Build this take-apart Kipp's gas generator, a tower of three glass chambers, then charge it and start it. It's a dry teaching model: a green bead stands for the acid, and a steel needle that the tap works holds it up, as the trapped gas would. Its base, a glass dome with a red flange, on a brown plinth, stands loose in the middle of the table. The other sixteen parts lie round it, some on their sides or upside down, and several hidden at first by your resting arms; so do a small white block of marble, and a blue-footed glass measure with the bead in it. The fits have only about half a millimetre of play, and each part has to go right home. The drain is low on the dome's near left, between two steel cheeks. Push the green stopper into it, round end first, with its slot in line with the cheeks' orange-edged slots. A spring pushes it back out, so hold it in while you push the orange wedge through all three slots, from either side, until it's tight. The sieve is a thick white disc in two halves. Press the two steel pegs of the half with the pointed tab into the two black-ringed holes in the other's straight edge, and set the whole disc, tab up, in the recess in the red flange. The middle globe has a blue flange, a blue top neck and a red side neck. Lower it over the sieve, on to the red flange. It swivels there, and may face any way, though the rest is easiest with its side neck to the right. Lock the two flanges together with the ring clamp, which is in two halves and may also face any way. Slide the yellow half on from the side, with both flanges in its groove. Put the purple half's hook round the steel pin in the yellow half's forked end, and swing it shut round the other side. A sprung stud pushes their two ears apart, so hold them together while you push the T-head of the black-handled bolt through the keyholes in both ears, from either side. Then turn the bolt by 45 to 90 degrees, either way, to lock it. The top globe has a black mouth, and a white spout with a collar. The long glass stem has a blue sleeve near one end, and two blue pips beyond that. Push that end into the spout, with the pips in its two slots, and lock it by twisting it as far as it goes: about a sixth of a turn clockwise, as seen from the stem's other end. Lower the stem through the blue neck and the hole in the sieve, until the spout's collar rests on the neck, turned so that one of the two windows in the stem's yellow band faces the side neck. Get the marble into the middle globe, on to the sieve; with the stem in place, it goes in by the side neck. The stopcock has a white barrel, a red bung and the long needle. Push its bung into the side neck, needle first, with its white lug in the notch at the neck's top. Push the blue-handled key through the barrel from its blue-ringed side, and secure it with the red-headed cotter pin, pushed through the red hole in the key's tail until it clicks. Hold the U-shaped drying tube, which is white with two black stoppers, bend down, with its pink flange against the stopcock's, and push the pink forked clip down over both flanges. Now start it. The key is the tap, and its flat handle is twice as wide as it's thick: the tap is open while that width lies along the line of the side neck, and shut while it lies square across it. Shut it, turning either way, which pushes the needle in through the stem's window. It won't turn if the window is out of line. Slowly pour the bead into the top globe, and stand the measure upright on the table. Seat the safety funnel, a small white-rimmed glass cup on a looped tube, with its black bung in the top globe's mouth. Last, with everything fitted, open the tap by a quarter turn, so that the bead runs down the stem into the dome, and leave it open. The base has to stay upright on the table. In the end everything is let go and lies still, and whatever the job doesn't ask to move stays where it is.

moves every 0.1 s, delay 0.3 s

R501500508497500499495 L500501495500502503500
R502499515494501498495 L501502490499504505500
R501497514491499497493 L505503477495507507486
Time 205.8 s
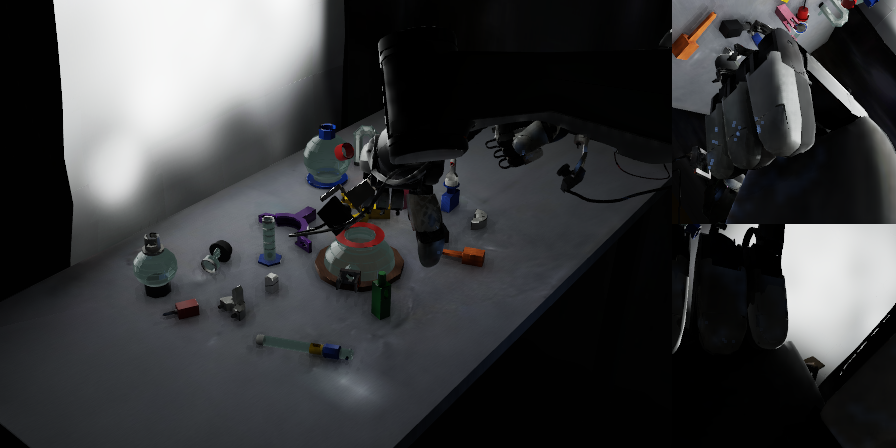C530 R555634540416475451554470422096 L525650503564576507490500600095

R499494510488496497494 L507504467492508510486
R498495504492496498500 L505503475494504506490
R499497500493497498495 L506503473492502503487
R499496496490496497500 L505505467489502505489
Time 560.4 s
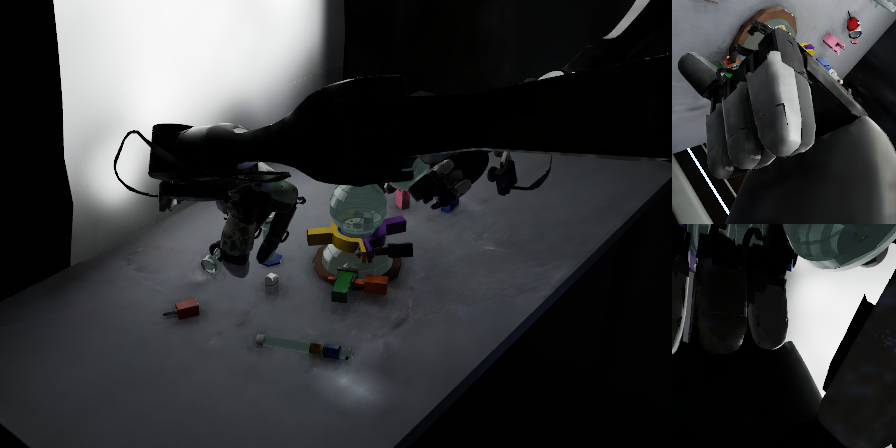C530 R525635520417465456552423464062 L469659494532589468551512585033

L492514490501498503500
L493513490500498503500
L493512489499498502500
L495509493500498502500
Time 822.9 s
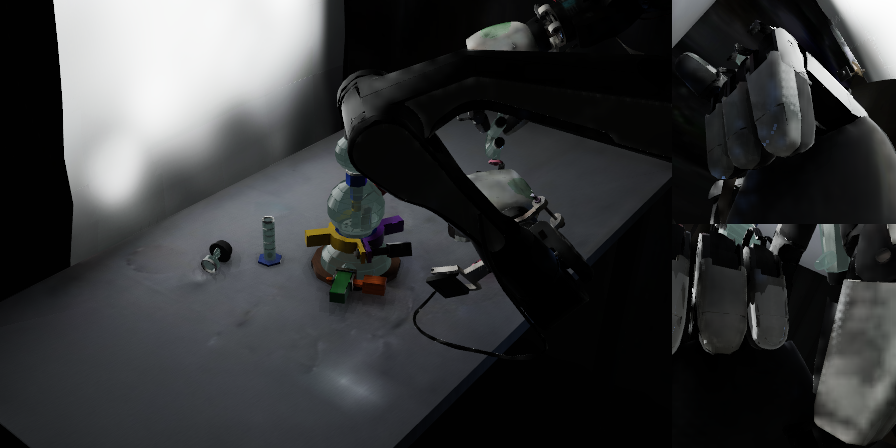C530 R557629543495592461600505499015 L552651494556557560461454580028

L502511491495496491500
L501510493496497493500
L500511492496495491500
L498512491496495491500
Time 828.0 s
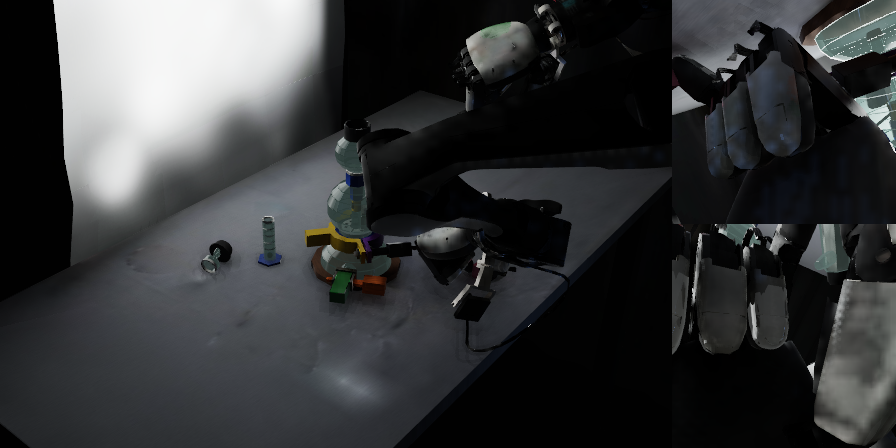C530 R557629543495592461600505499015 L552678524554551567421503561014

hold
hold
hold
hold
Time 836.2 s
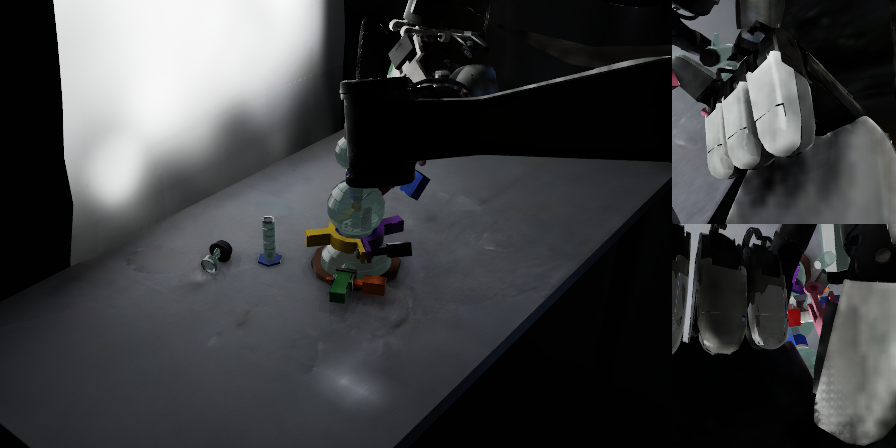C530 R549637563554561442567427486015 L532628547479587545585493553014

R506511495496504505490
R505508498498503503490
R503504499 L499498500498500501490
R501501499 L498494500497499503490
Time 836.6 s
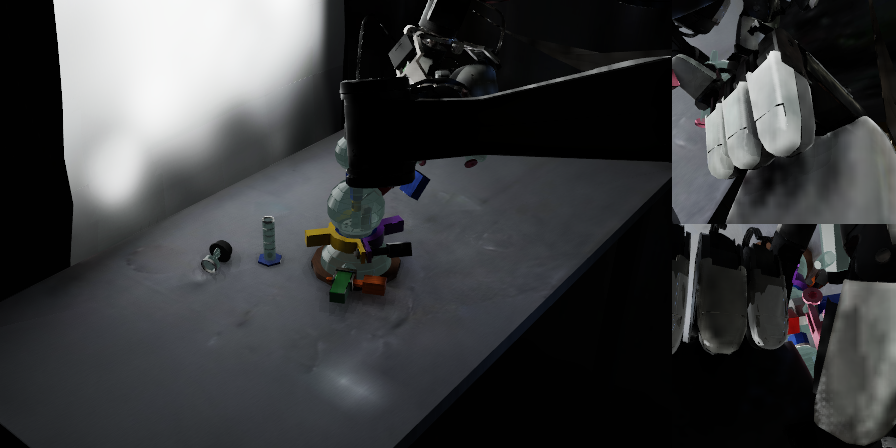C530 R550641561546562436572432486015 L532628547479587545585493553014

L498492501
R499500498 L500495501
R499500498 L502503500
L501505500
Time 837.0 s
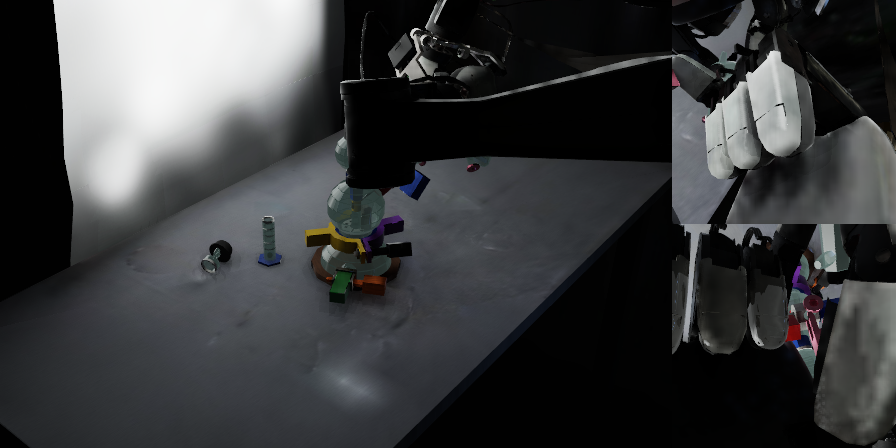C530 R551642561544562435572432485015 L531627547476587542584497554014

L501504499
hold
hold
hold
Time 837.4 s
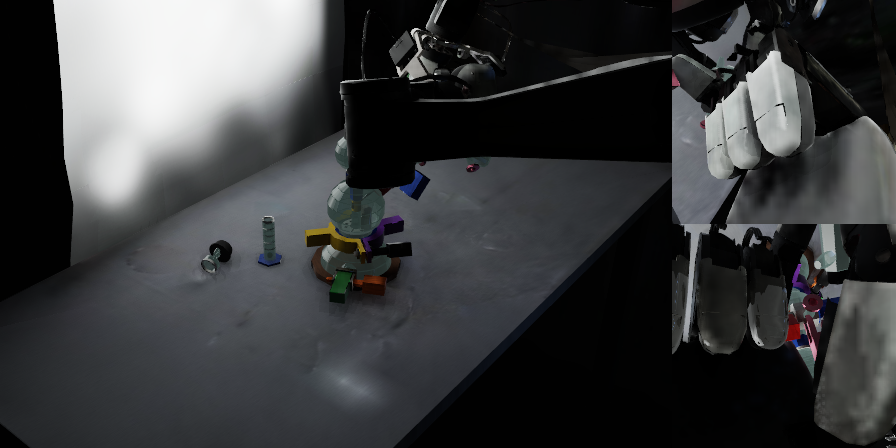C530 R551642561544562434572433485015 L531628547476587543584497554014

R502502500499503498490 L502491498499501500490
R505503499499506496490 L503483497498502500490
R509506496496510496490 L504476492497504499490
R512508493494513496490 L506476487496506499490
R516509493493514499490 L502482480492505501490
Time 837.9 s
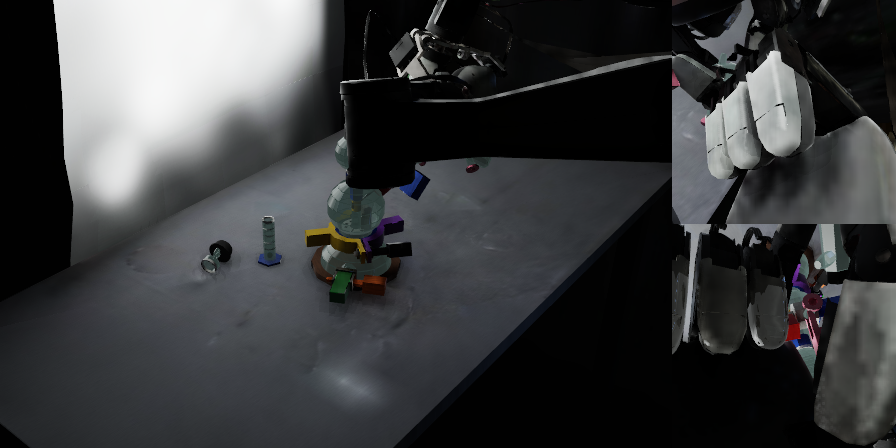C530 R551642559542560432571431483015 L531627546476589540585499553014

R517508493492512502490 L498487475489504502490
R515505493491510506490 L491492472487500502490
R513503495490509510490 L486497470486497503490
R510500496491509513490 L481501470486494504490
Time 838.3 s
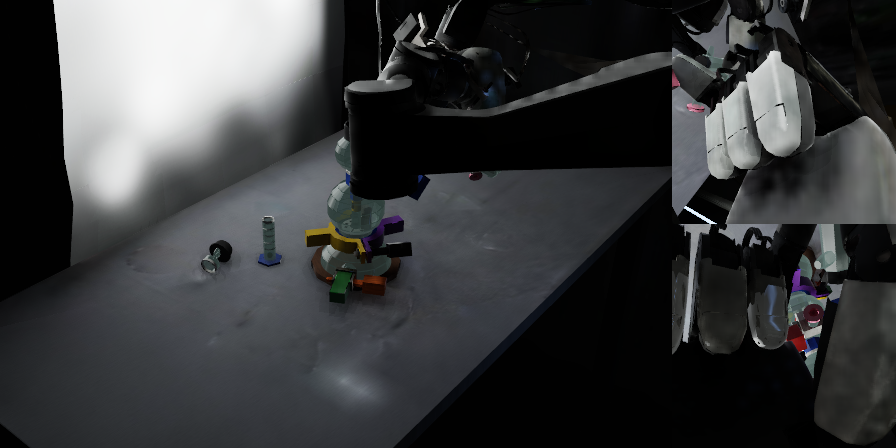C530 R556645555530551420566428479015 L533622538479593529588506547014

R508498497493509514490 L480503471486492503490
R506499500497506508490 L488501483493495502490
R503497500498506509490 L487502484493494502490
R500495499498507513490 L482507478489489502490
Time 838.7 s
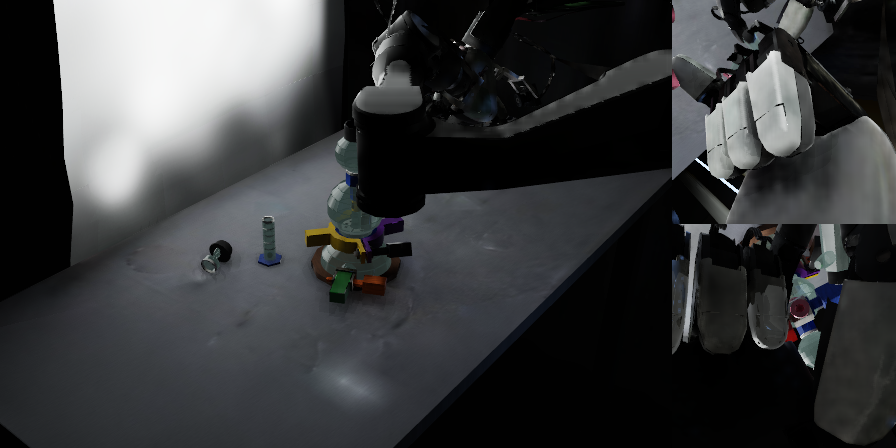C530 R558645552513544411575437480015 L526623526473596506583520552014

R498492498497509516490 L480509475488487501490
R498492502498510515490 L480510475490487500490
R497492507500512514490 L481515476491486499490
R496492507501513513490 L482521476491484498490
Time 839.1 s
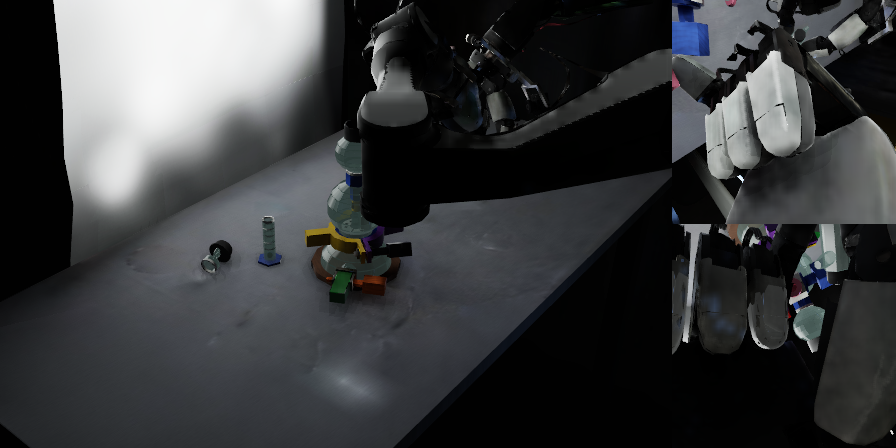C530 R557643550499542409583450476015 L519626519472595489575529559014

R497494509503514512490 L487528479492485496490
R497495511503514510490 L490532482494486495490
R499497509503509506490 L493525488496490496490
R499498510503509506490 L495513493498495498490
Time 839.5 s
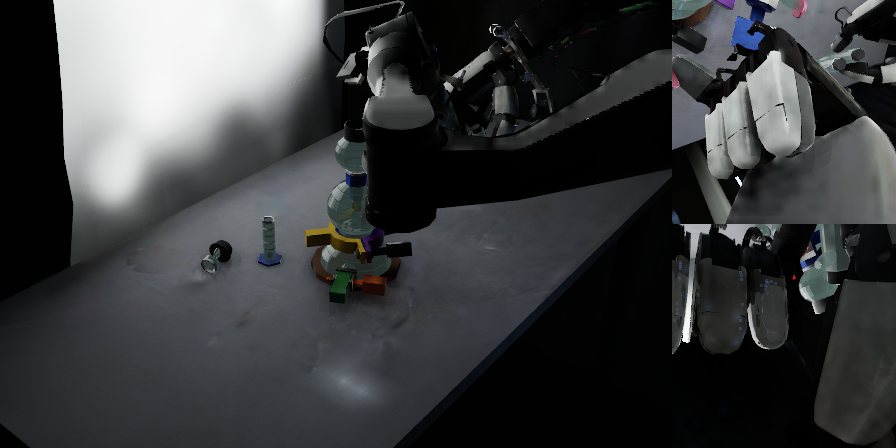C530 R555640552476540411586466462015 L513633510478594472563535569014

R497498511504512508490 L498503498
R497499513504514508490
R498500514505514508490
R498503514505515507490
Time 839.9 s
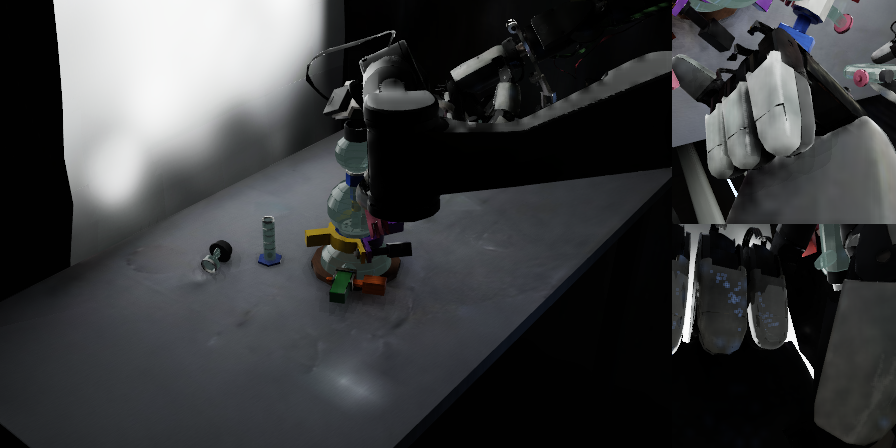C530 R553639556460540418582477448015 L511640507484593467559536573014

R499506513505516507490
R500511510504516507490
R501514507504515508490
R501519499502512508490
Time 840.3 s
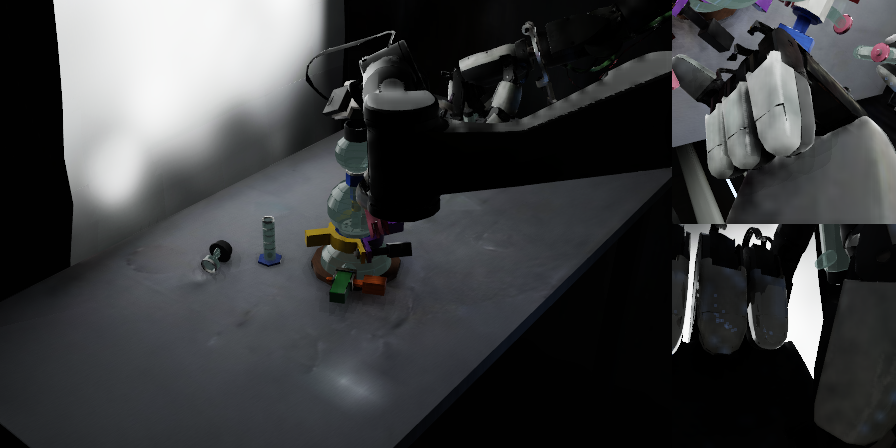C530 R551639561439539431572489431015 L511640507484593467559536573014

R500523491500510509490
R498522486499507508490
R496518483498503506490
R495514484498501504490
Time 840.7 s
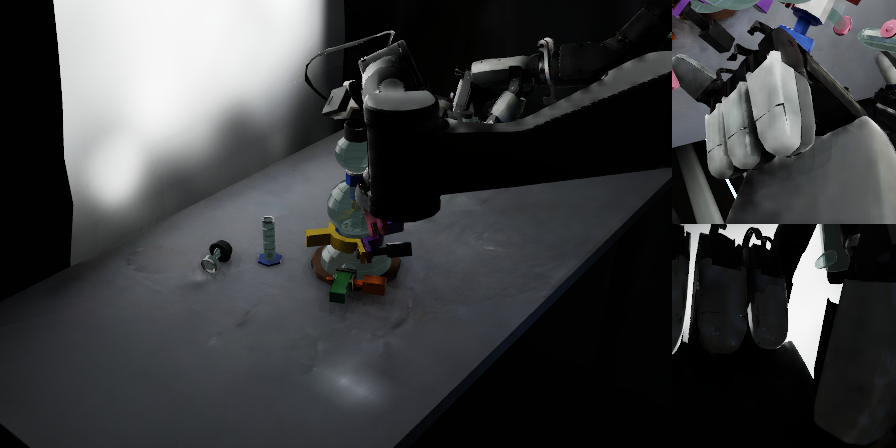C530 R551644564422532447557500417015 L511640507485593467558536573014

R497508491
R496504494499500501490
R495502495
R493501496500501501490
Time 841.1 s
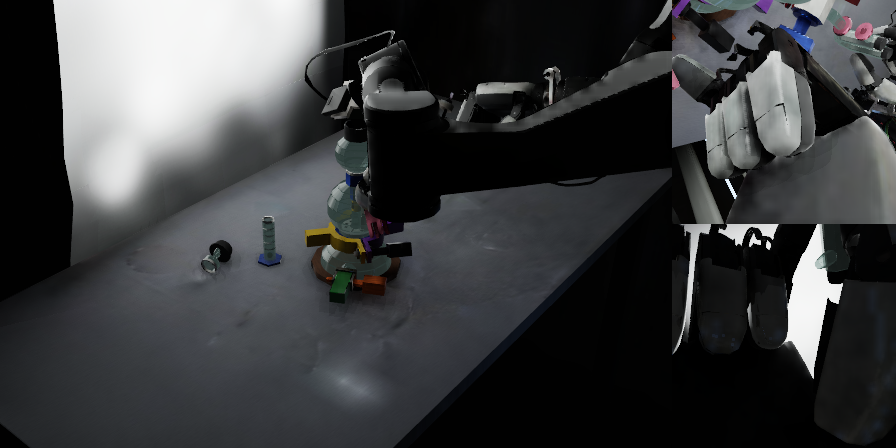C530 R550649558418525448554501416015 L511640507485593467558536573014

R492500496
R492500494499500502490
R493500496
R496500499
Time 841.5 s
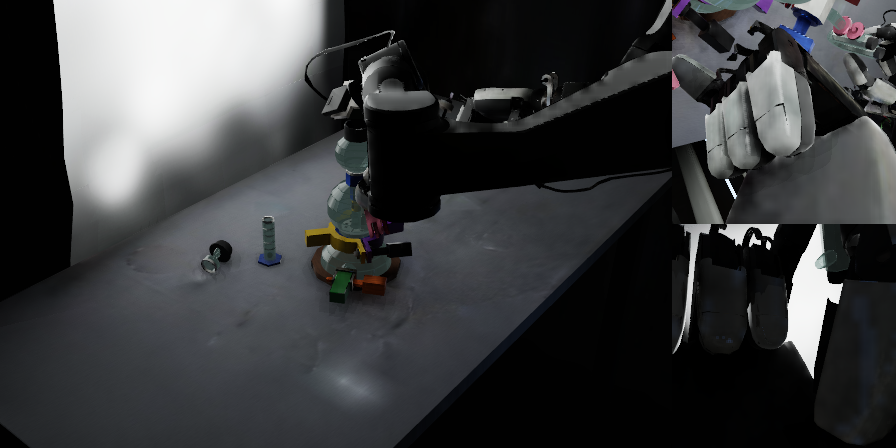C530 R548650557418525449553501415015 L511640507485593467558536573014

R497499500
R498499501
R499499502
R499499501
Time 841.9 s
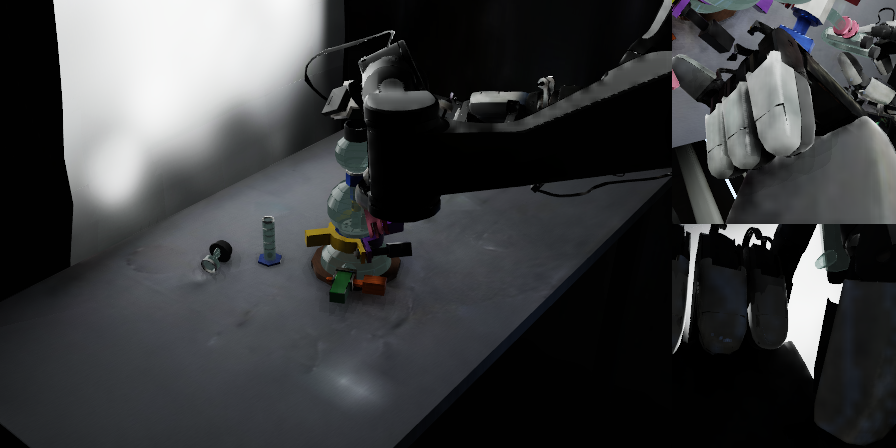C530 R547650556418524448553501415015 L511640507485593467558536573014

R499499502
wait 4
R504500500501497500490 L502499496497501500490
R508500501501494500490 L504499492495503500490
R504501500501495500490 L503498486494505500490
R499502501 L500498481493505499490
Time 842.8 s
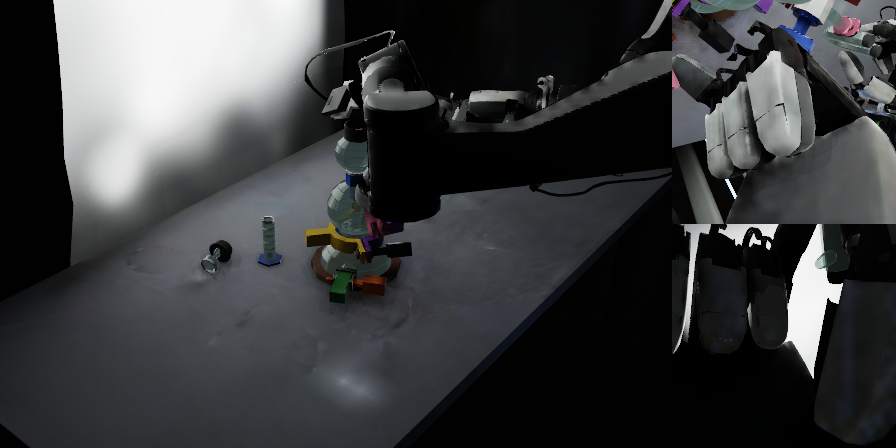C530 R546650556418523448554502416015 L511640506485593466558536573014

R497501499 L493500487498503499490
R498500498 L488503496503500500490
L488505503504497500490
L492506505504497500490
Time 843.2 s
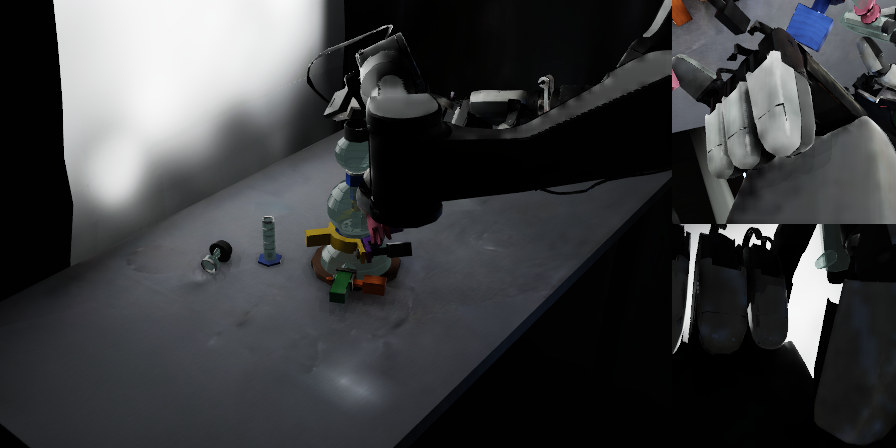C530 R547650556420524445558503418015 L512639501484591461564540566014

L496505507504499500490
L498505506503499500490
L498505506503499500490
L498504507503499500490
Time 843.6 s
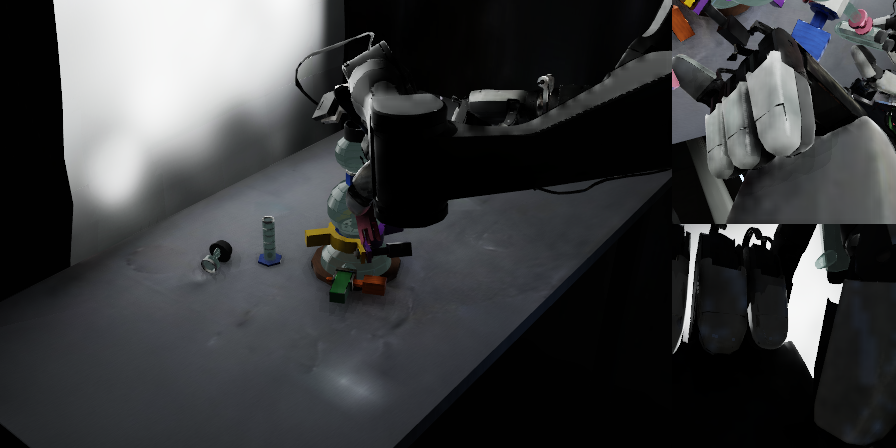C530 R547650556420524445558502418015 L508640503484593467561535571014

L498504507503499500490
L499503505
L500503502
L501502500
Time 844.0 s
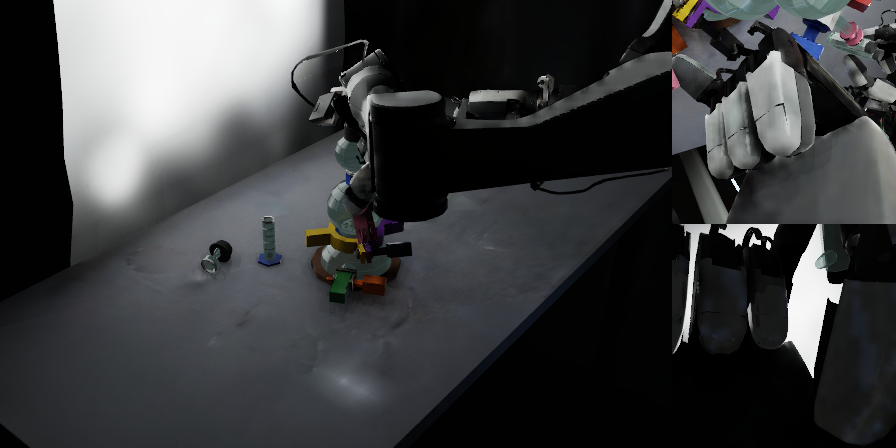C530 R547650556420524444558502418015 L507641506485595471560532573014

hold
hold
hold
R503501501498501501490
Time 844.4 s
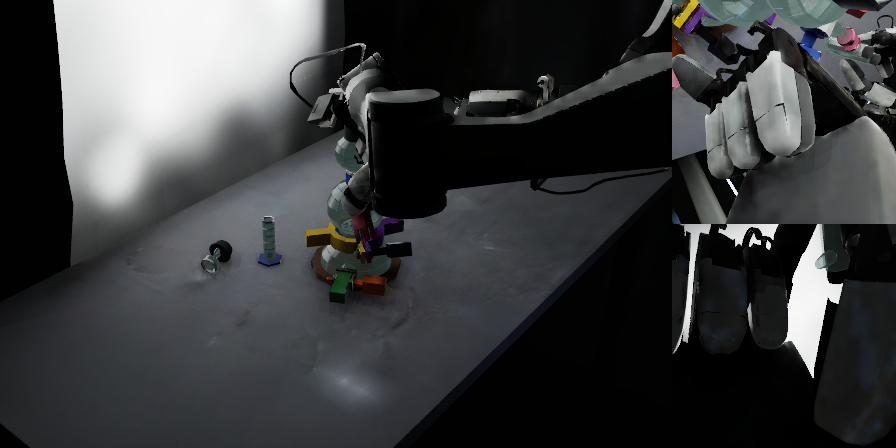C530 R547650556420524444558502418015 L507642506485595472560532574014

R505501502498502502490
R501502500
R496502497
R493500495
R492499495
R495499497
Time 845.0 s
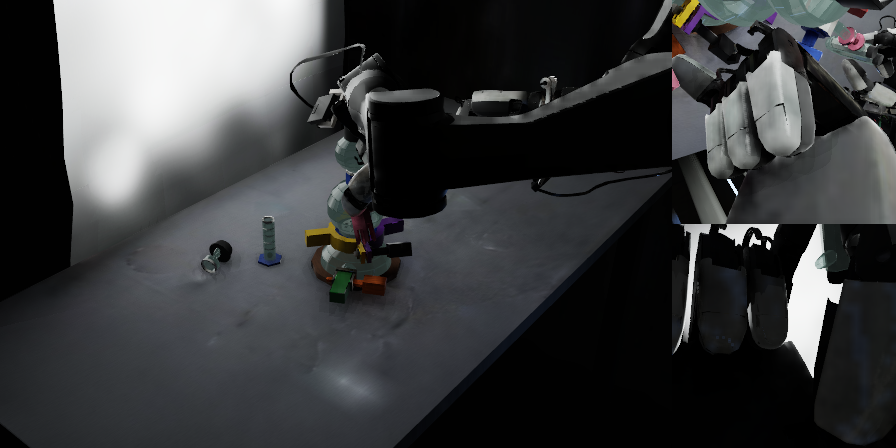C530 R547650556419522446556502417015 L507642506485595471560532573014

R497500498
R498500498
R499500498
R499500498
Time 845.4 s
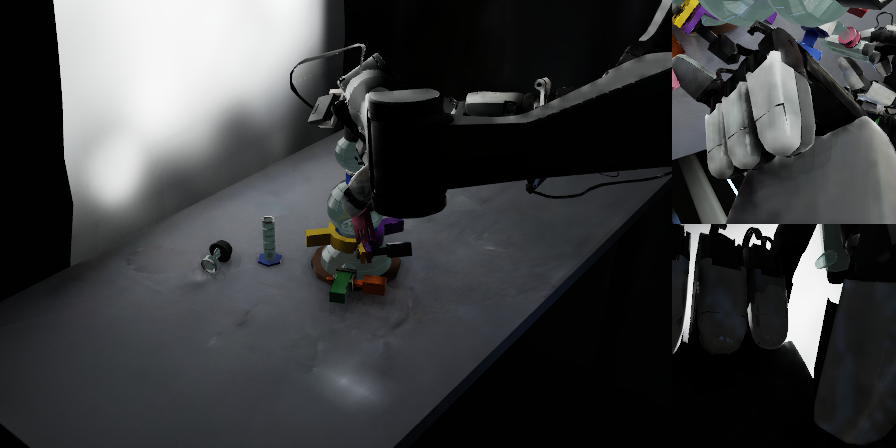C530 R545650554419521445556502417015 L507642506485595471560532573014

R500499498
hold
R500498500
R499499501
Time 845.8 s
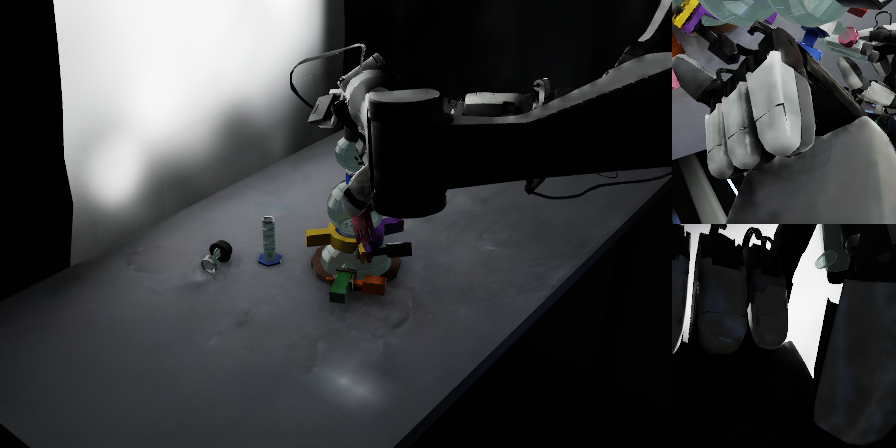C530 R545650554419522445556502417015 L507642506485595471560532573014

R498500500
hold
R499501499
R499500500
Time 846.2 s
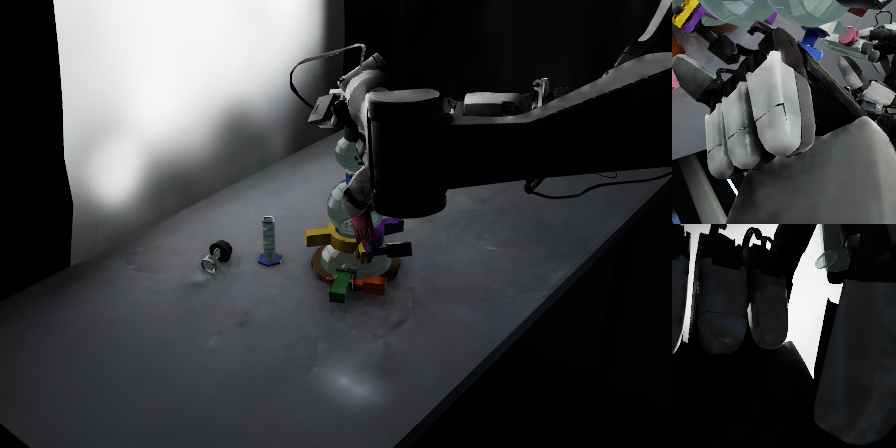C530 R544650554419522445556502417015 L507642506485595471560532573014

R499500500
R499500498
R498500496
R499500496
R499499497
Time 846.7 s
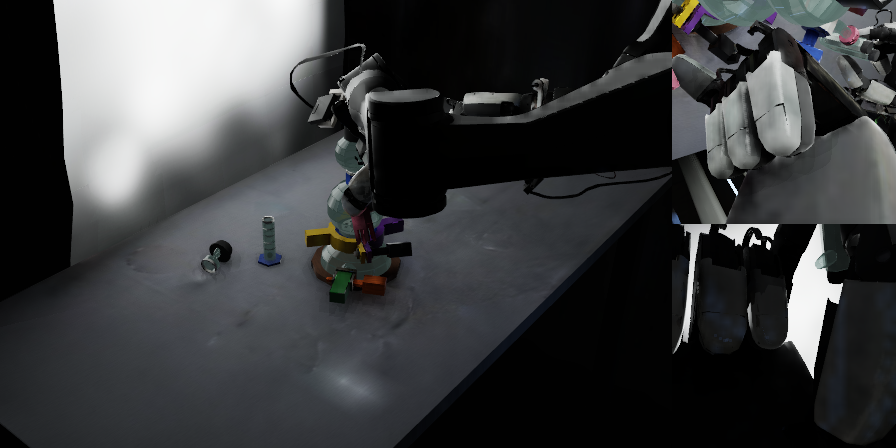C530 R544650554419522446556502417015 L507642506485595471560532573014

R499500497
R499500498
R500500498
R500500498
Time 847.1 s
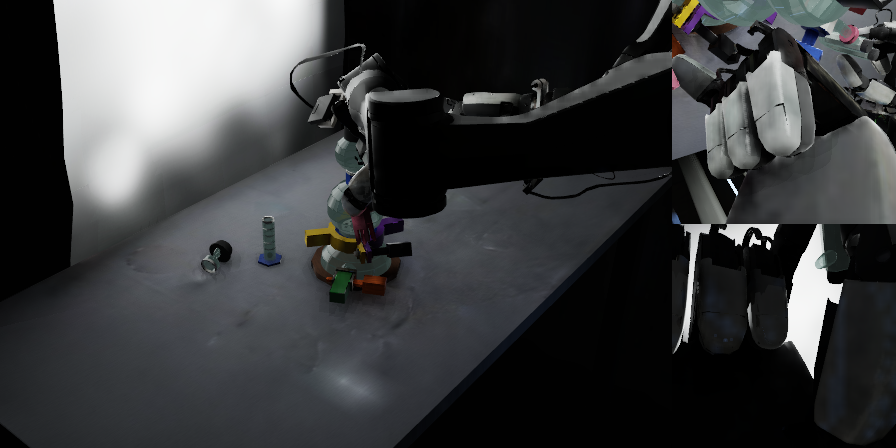C530 R544650554419522446556502417015 L507642506485595471560532573014

hold
R499501501499497501490
R499501504499495501490
R501502505501496500490
R501501503
R501501502
R501501502
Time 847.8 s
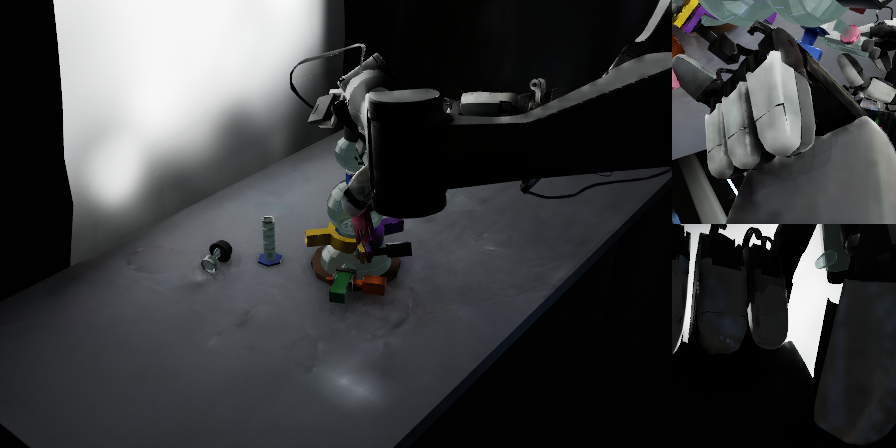C530 R543650555421520442559503420015 L507642506485595471560532573014

R501501502
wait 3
L503490500501500500490
L505481499503500499490
L511467506508504499490
L514460511512506501490
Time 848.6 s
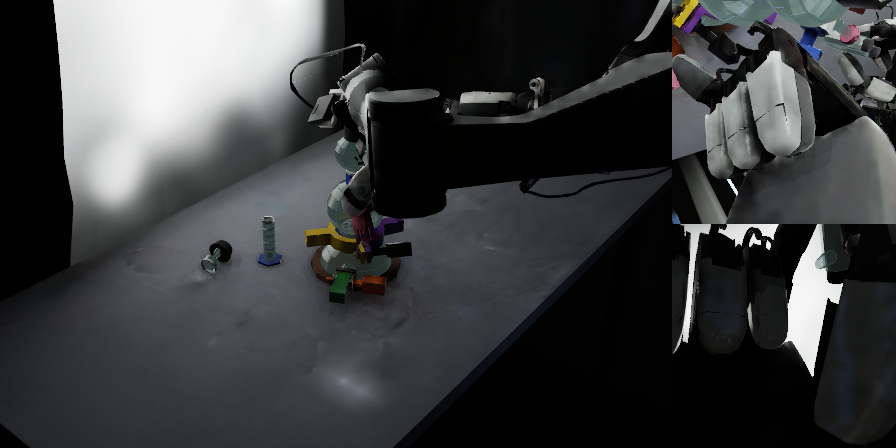C530 R543650554421520442560503420015 L507642506485594471560532573014

L516460519514508502490
L516463524515509503490
L513470528514509503490
L512475530514509503490
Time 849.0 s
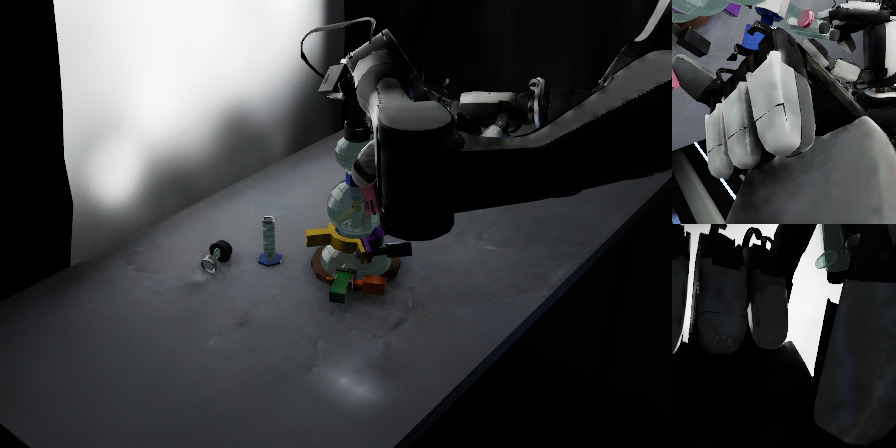C530 R543650554421520442560503420015 L512628511483597486565522573014

L512482533514509504490
L513486533513509504490
L508494521507505502490
L509497521507504502490
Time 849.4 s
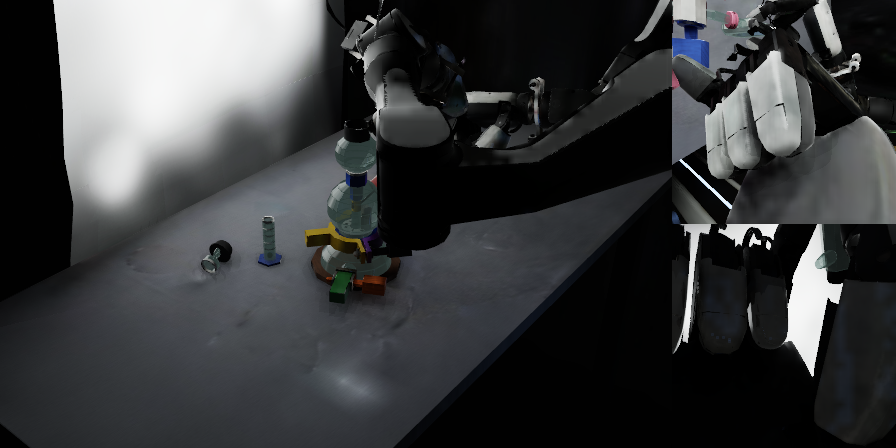C530 R543650554421520442560503420015 L517618522477597509574511566014

L511496529511506503490
L508498522508504502490
L510504522506503502490
L513505527509504502490
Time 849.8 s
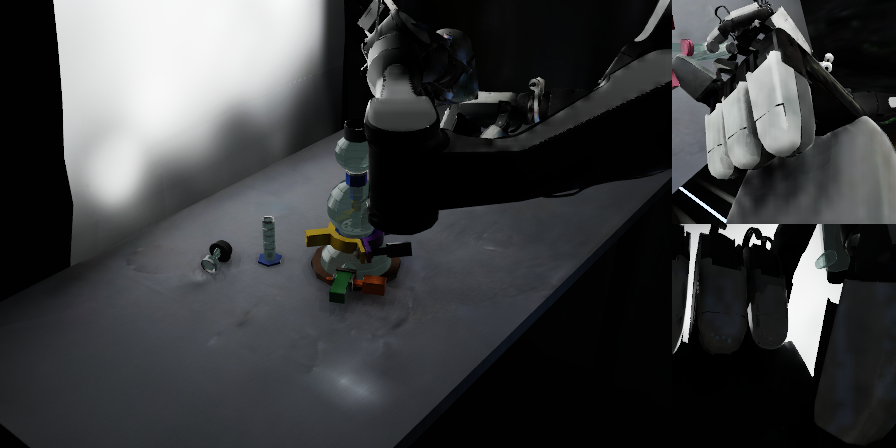C530 R543650554421520442560503420015 L521614533475593525580505560014

L516513527509503501490
L516519521506503501490
L510517512
L508516507501500500490
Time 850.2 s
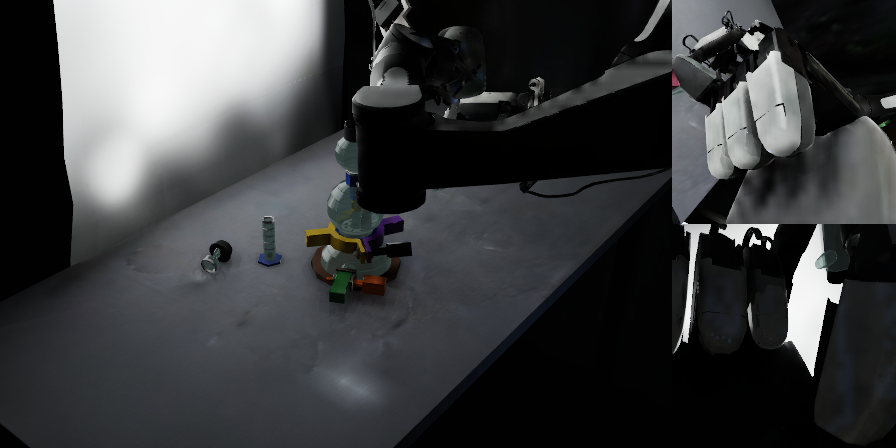C530 R543650554421520442560503420015 L526615542474588539582499557014

L507515505502500499490
L506516503
L506514501
L503510501
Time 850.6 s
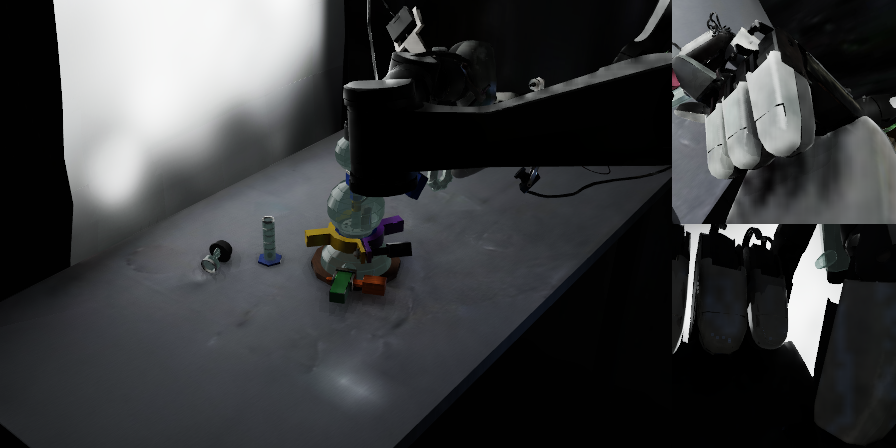C530 R543650554421520442560503420015 L529620546474586543583497556014

L500509501501500500490
L499509501
L499511500
L500509500
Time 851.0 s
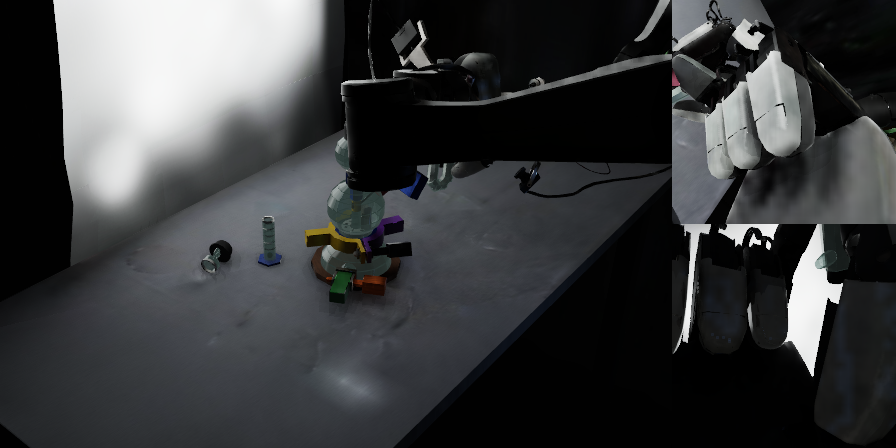C530 R543650554421520442560503420015 L531624547475586544583496555014

L500508500
L499505500
L499502500
hold
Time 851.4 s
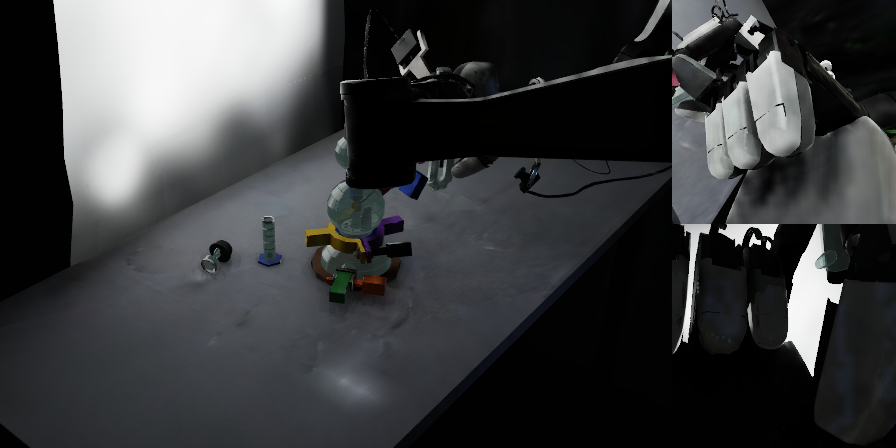C530 R543650554421520442560503420015 L531627547475586544583496555014

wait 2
L500502500
L500504500
L500502500499498501490
L500500500499497502490
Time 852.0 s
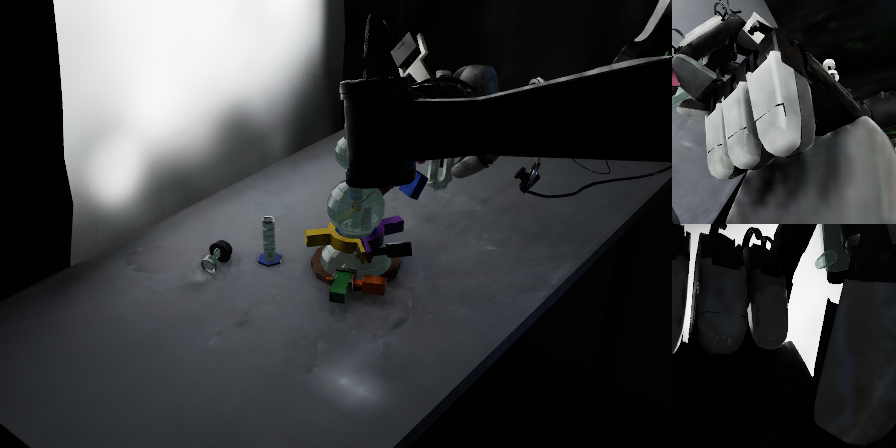C530 R543650554421520442560503420015 L531628547475586544583496555014

L501498501500496502490
L504498501500496501490
L501500500501499498490
L499502499502502497490
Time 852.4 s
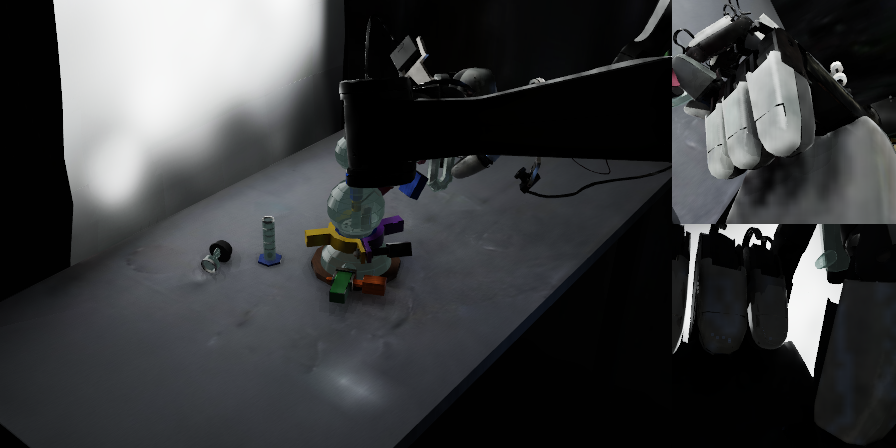C530 R543650554421520442560503420015 L530629547471586542581499559014

L497503498501505497490
L494505497500506497490
L495502499500506500490
L498501501499506502490
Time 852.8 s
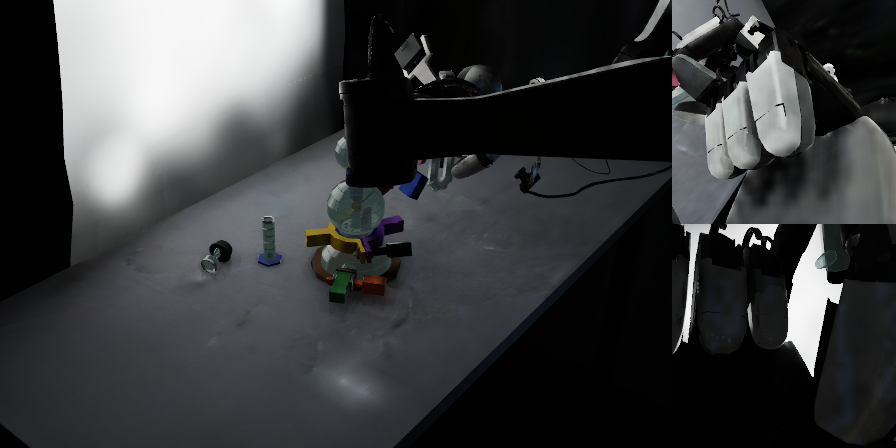C530 R543650554421520442560503420015 L532629547475586544582495557014

L501500502499503503490
L502499503499500504490
L503501501499497502490
L501502500500494500490
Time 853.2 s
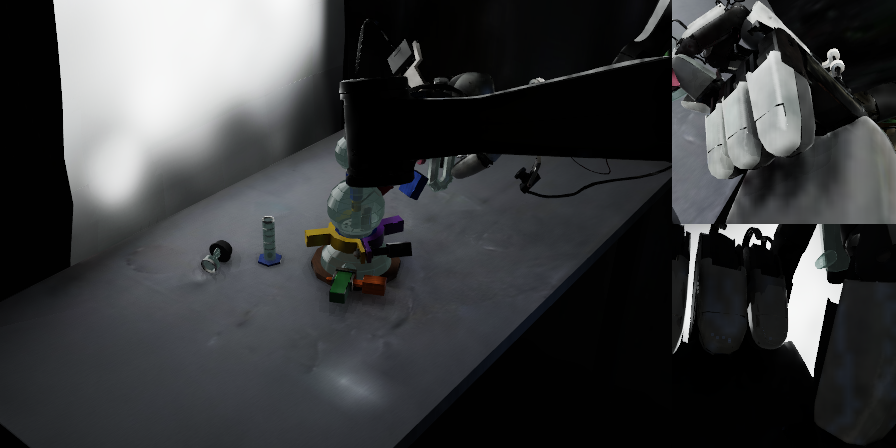C530 R543650554421520442560502420015 L531630546477587544586497550014

L499503498501493498490
L499504497502493497490
L499505497501495497490
L501505497500498498490
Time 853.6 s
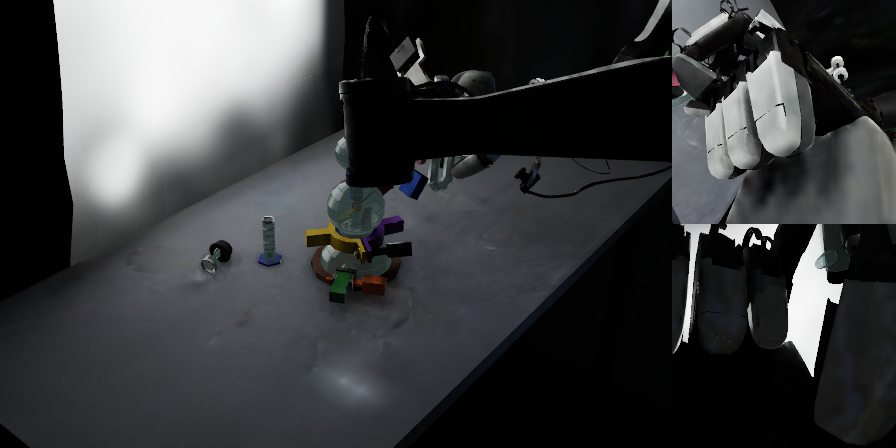C530 R543650554421520442560502420015 L531630547474586543583497556014

L502504499499501500490
L502504500498504503490
L502503501497506503490
L502502502497507502490
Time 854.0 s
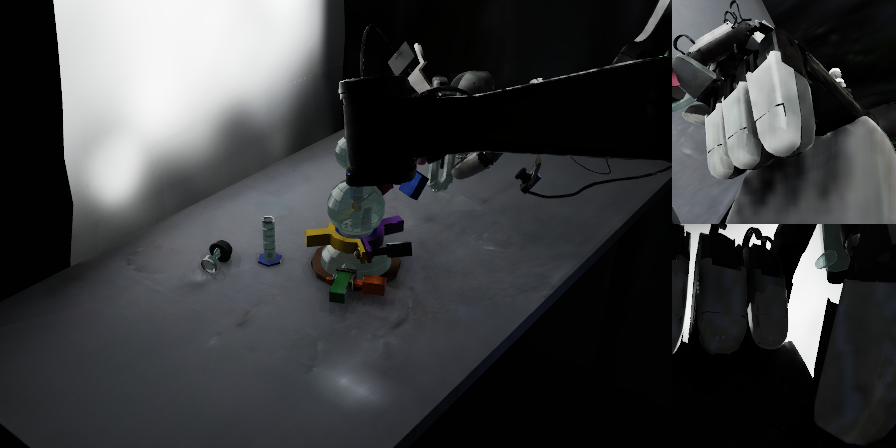C530 R543651554421521442560502420015 L531631547474586544581494559014

L499502501499506500490
L496503499501504499490
L496504498501501497490
L496505497501498496490
